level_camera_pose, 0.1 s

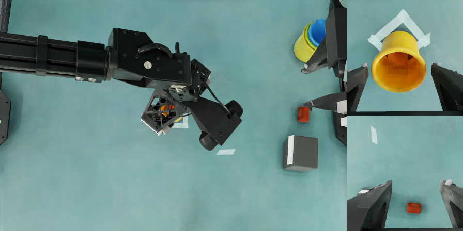R 222 434 142, -40 92 2, 5 0 100, 48. L 7 592 150, -1 100 0, -65 -1 -76, 66. Camera 668, 1 98 21, 100 -1 0
R556609285460592502505500600048 L502648287499600500435499424066

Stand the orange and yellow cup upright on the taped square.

L498635287502600500435501424067
